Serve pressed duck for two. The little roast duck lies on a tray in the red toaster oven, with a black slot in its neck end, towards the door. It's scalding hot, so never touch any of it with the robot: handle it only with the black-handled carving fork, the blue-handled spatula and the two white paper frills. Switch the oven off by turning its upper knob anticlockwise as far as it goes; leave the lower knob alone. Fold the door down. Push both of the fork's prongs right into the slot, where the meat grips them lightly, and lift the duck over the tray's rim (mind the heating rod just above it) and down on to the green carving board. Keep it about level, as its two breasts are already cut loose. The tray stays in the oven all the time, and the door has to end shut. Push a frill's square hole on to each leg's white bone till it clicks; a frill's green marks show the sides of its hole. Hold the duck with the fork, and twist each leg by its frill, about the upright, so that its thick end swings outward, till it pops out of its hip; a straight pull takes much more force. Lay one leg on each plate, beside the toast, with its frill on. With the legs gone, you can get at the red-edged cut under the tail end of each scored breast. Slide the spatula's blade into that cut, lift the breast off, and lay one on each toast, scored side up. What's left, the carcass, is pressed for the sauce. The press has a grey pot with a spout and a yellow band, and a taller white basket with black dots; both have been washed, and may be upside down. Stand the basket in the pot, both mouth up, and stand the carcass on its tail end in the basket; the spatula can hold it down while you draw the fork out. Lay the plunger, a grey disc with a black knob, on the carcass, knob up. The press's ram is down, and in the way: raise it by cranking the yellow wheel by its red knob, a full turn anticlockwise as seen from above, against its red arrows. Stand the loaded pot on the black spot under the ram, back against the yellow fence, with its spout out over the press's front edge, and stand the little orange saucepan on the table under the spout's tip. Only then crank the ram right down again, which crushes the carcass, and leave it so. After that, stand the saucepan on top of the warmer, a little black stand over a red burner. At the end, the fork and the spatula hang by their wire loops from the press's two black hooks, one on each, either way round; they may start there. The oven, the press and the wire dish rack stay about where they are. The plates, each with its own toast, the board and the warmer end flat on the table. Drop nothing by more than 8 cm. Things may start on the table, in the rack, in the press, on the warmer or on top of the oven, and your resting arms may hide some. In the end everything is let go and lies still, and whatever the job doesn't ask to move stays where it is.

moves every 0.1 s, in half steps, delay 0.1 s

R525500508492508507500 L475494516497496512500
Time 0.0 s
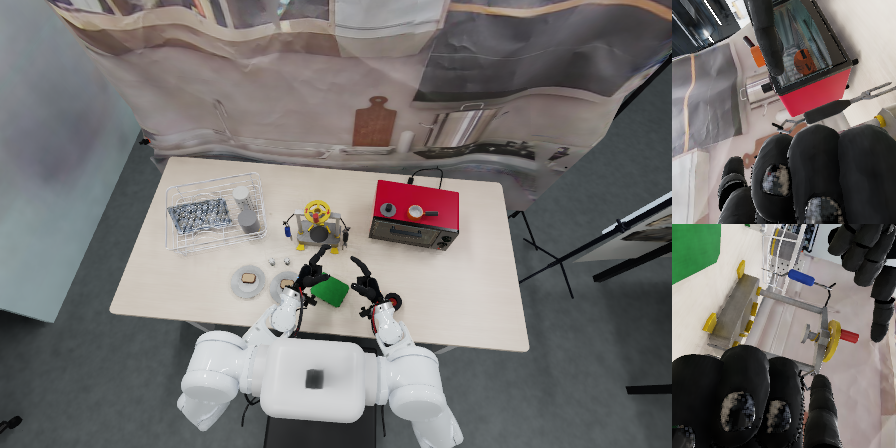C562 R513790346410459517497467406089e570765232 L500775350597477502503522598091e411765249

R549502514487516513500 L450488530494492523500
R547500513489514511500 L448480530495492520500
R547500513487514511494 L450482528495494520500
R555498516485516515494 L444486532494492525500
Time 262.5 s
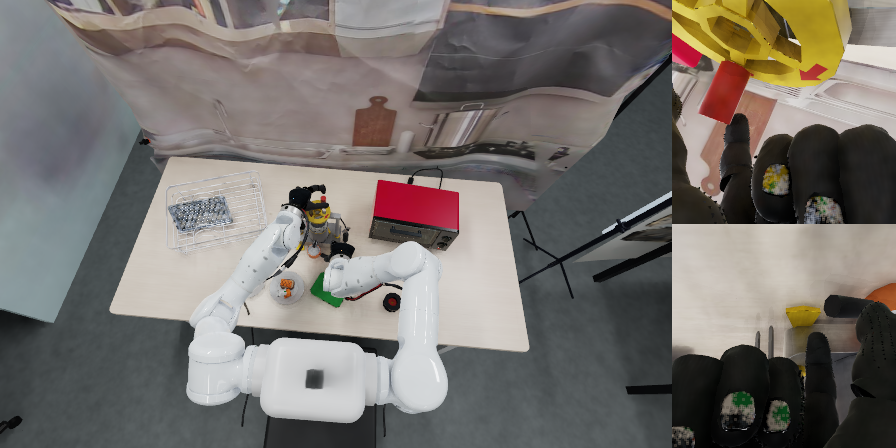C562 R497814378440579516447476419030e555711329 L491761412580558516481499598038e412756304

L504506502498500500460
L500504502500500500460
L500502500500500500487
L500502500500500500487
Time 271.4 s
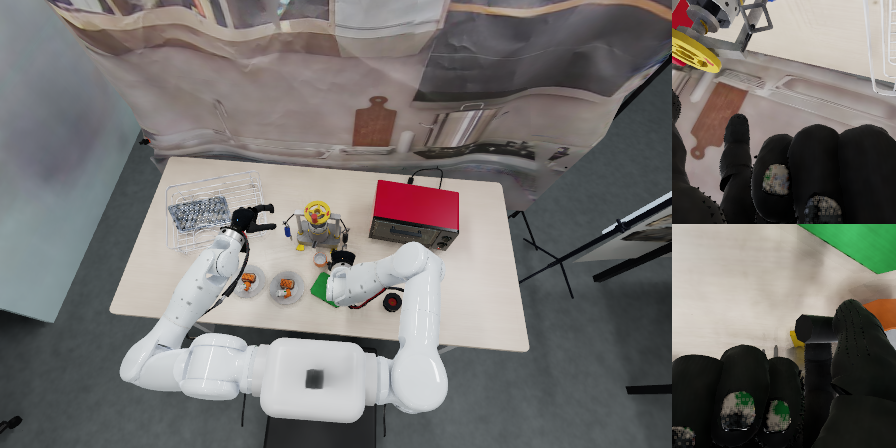C562 R498816369441580511451476416012e556711328 L447753387581557516481500598039e379743271

R548478468500490502491
R564478465500490500491
R538486473500494500491
R536486475498494502491
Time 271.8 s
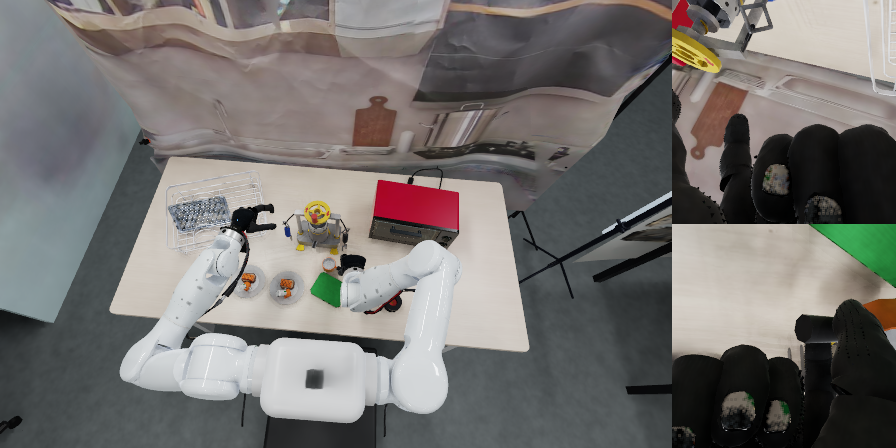C562 R507812363440580508455476414012e565705327 L447753387581557516481500598039e379743271

R546478471500490502491
R564478465500490500491
R538486475500494500491
R538486475498494500491
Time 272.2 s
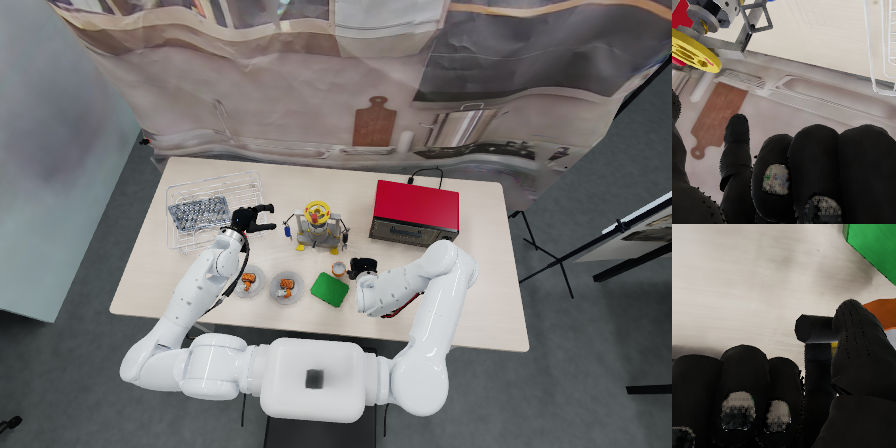C562 R519809358440580505460476412012e573698324 L447753387581557516481500598039e379743271

R548480470500490502491
R564480465500490502491e552464466
R540488475498494500491e536480475
R540492475498496500491
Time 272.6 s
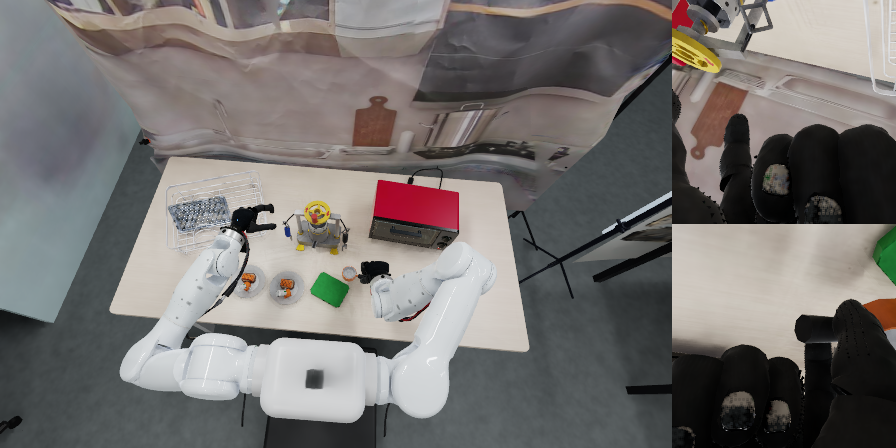C562 R529806353440580501466475409012e580693319 L447753387581557516481500598039e379743271

R548488470500490502491
R565492463500490500491
R542494475
R540494475498494502491
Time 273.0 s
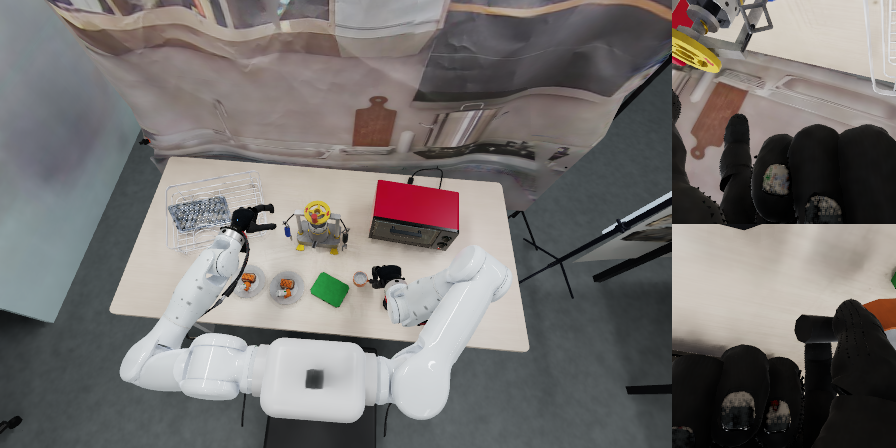C562 R539805348440580498471476408012e585688315 L447753387581557516481500598039e379743271

R548488470500490504491
R568492465500492500491
R542494475
R542496477500494500491e518488479
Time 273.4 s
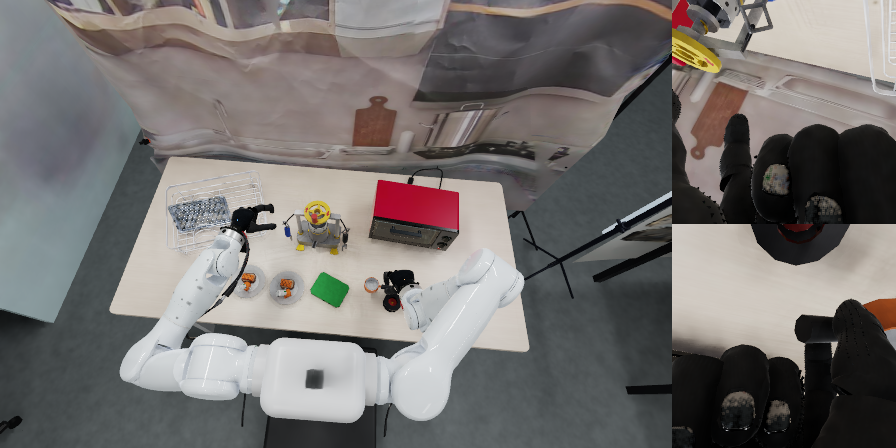C562 R550804342440580494476475406012e589684311 L447753387581557516481500598039e379743271

R548496472500490502491e520488476
R556500474500494500491
R551502480500494500491
R543502483
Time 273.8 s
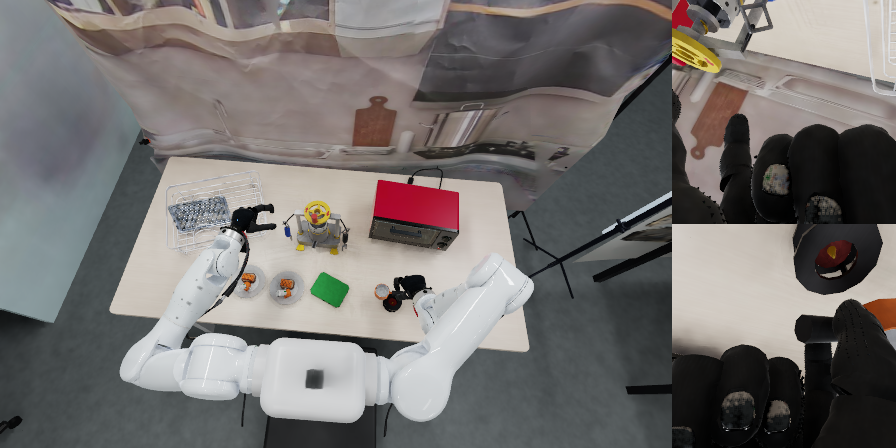C562 R558803337440580490481475405012e592682308 L447753387581557516481500598039e379743271

R539502485502496500491
R529502488
R520502493502496500491
R512504495
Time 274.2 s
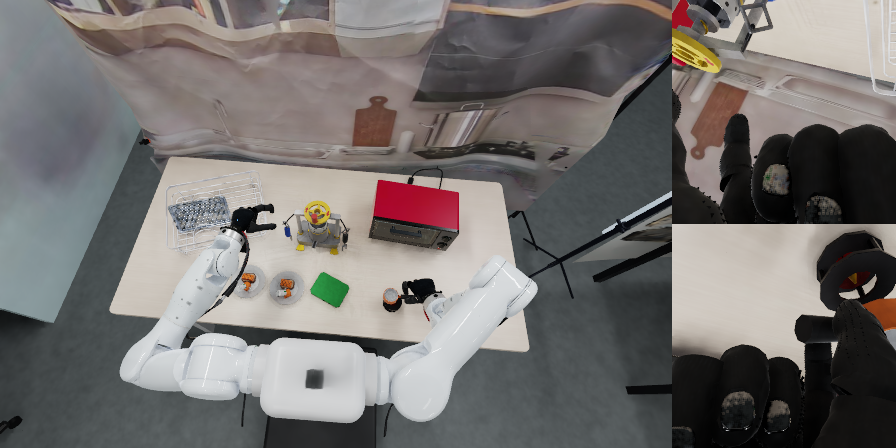C562 R566804334441580489484475405012e593682306 L447753387581557516481500598039e379743271

R508508495
R508508495
R508508495500498502491
R508508495
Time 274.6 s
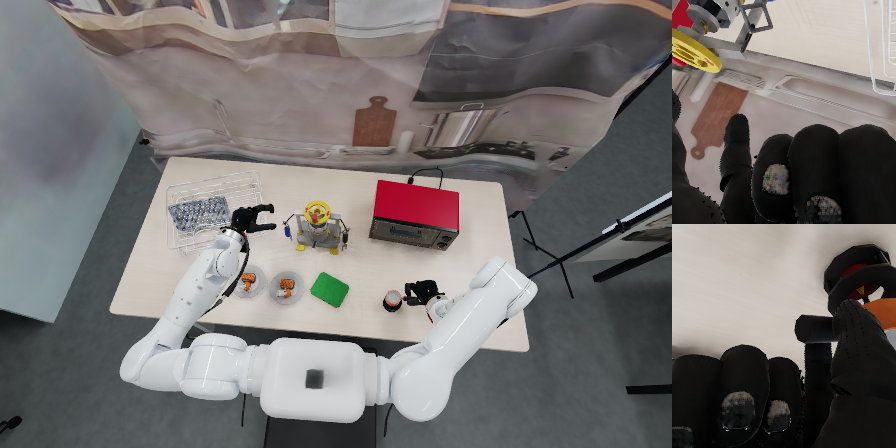C562 R568806333441580488485475404012e594684306 L447753387581557516481500598039e379743271

R508508495
R504506496500498502491
hold
hold
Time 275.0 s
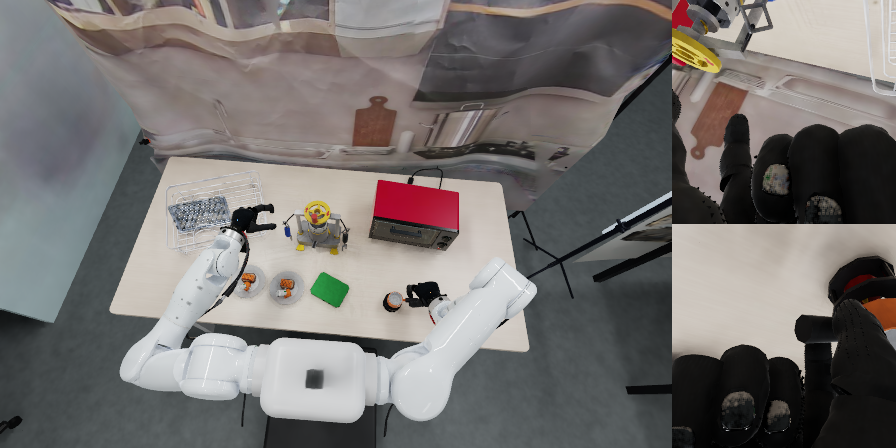C562 R571807332441580487486474404012e594685306 L447753387581557516481500598039e379743271

R496498500
R496498500
hold
hold
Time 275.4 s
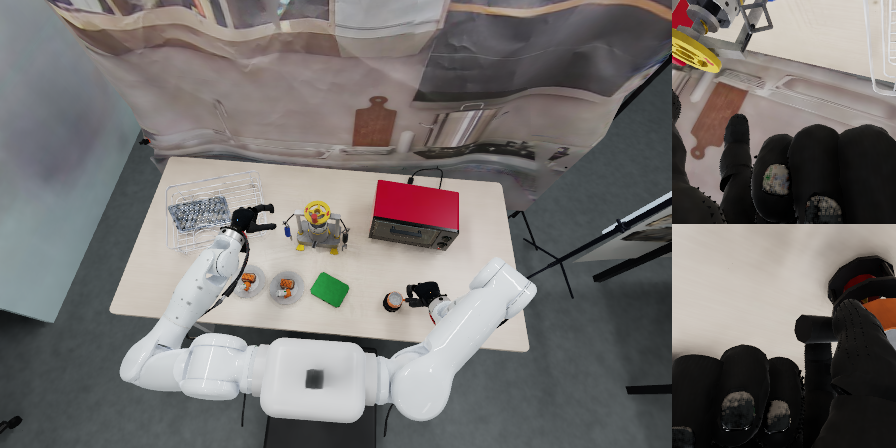C562 R570807332441580487487475404012e595686306 L447753387581557516481500598039e379743271

hold
R498504502
R496510502502500502491
R496512502
R498512500
R498512502
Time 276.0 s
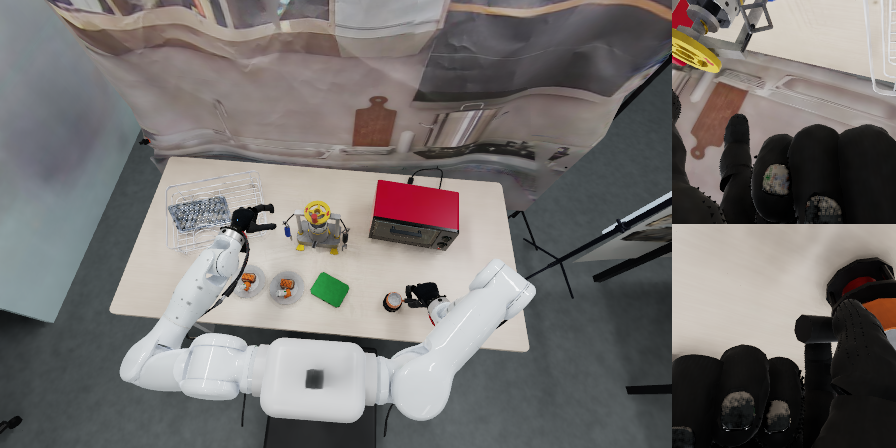C562 R570809332440579488487475404012e595688306 L447753387581557516481500598039e379743271

R500510502
R500510502
R500512502
R500512502
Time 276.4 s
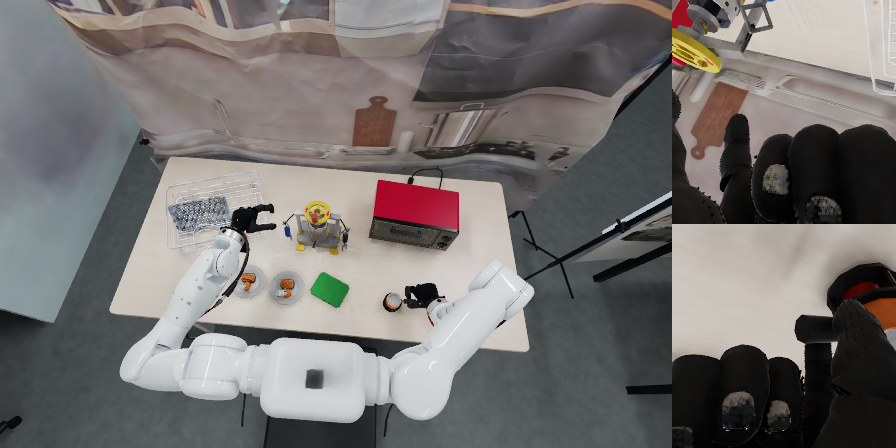C562 R569811332440579488487475404012e595690307 L447753387581557516481500598039e379743271

R500500500
R500500500
hold
hold
